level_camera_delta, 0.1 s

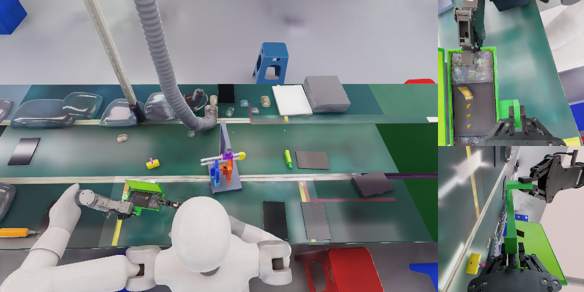R -275 1097 394, -95 11 28, -15 -98 -12, 17. L -383 1091 335, 55 84 2, -16 13 -98, 8. Camera 1244, 1 84 55, 100 -2 0

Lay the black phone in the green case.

R514499496 L500500500500500500492
